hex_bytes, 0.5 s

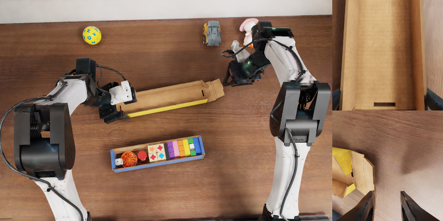R 213 856 435, -44 90 -7, 87 44 21, 30. L -138 882 360, 54 83 12, 20 1 -98, 73. Camera 896, 0 93 37, 100 0 0

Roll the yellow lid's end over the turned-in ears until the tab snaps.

7F880E80D7FF7F980AB098008008008008008004E2
